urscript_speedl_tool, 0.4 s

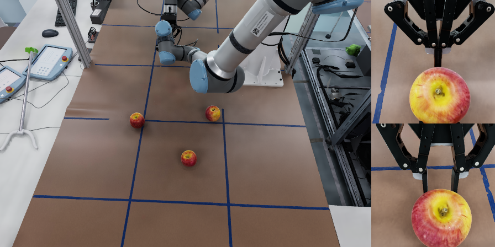R -93 965 1291, -3 87 -50, -100 0 5, 0. L -98 963 1194, 3 87 50, 100 -1 -4, 39. Camera 1006, 0 82 58, 100 0 0

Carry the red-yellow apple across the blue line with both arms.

speedl(in_tool([-0.004, 0.001, 0.004, 0.00, 0.00, 0.00]), a=5) # right
rq_move(255) # right
speedl(in_tool([-0.004, -0.001, 0.006, 0.00, 0.00, 0.00]), a=5) # left
rq_move(144) # left
